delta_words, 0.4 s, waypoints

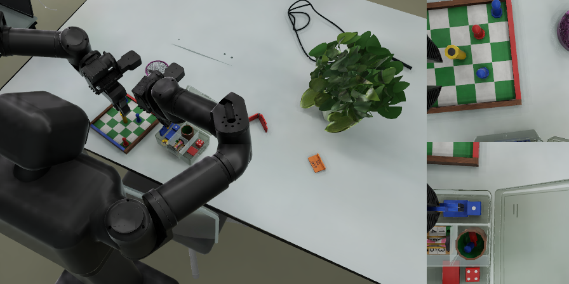R -153 1123 748, 10 99 13, 80 0 -59, 4. L -304 1111 789, 8 99 6, 70 -2 -71, 25. Camera 1236, 0 86 51, 100 0 0

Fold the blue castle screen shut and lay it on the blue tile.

R down 18 away 2 tipaway 0 close 4 L right 0 tipaway 0 close 1
